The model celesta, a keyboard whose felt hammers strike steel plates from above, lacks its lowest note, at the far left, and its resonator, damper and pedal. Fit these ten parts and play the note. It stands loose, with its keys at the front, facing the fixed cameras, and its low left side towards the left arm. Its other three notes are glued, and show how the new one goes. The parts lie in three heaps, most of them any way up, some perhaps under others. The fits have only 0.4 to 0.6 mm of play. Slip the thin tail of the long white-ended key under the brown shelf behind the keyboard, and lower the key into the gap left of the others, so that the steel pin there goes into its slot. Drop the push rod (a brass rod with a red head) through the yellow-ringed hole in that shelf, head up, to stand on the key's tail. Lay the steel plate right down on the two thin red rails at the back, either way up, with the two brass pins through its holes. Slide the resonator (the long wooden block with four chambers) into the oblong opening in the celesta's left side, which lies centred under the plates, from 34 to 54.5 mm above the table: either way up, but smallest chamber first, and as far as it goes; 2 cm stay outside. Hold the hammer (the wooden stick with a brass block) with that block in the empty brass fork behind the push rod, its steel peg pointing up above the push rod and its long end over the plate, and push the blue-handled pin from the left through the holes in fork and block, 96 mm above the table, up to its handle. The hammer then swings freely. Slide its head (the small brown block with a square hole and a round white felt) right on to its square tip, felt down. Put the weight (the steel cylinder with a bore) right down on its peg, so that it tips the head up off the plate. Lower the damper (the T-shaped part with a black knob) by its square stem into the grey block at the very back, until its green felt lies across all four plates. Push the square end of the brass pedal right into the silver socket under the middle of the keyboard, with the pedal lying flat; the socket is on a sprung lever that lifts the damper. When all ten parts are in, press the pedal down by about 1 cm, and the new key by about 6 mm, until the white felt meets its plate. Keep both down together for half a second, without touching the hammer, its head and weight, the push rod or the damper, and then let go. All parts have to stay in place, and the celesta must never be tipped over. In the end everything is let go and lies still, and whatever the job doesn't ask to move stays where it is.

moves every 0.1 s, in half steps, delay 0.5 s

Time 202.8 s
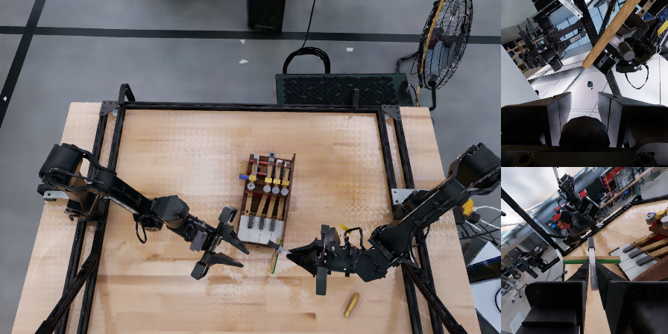C566 R523719290402516511518553583008 L502714287587494450543460580026

R493498492
R497500498
hold
hold
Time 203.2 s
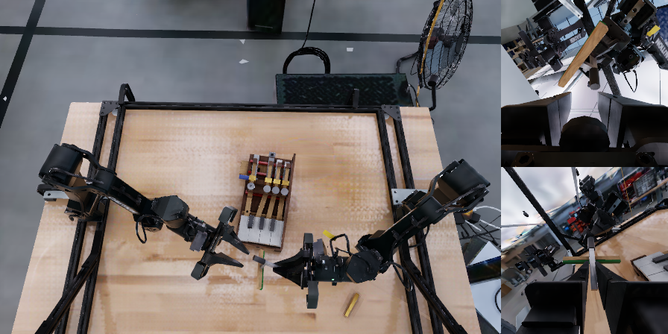C566 R516717283400505502504550586008 L502714287587494450543460580026

hold
hold
L504500501
L507500498502502501500
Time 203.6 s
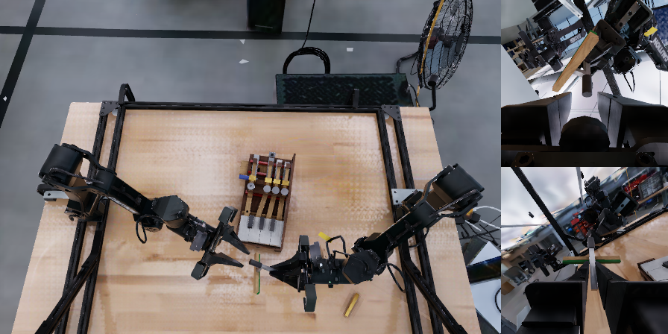C566 R515717282400503501503549587008 L502714287587494450543460580026

L514496495
L518498493503504502500
L517498491
L516498489
L514498491
L513500492
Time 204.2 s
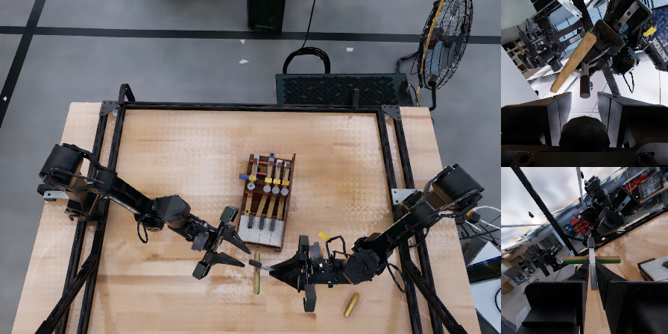C566 R515717282400503501503549587008 L504714287586495450544459580026

L509500494
L505500496
hold
hold
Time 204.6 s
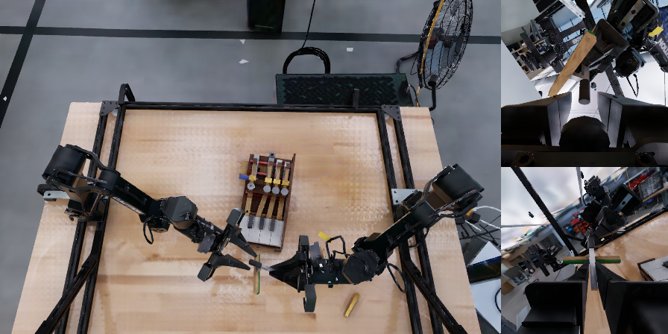C566 R515717282400503501503549587008 L507713285586496448546459579026

hold
hold
hold
hold
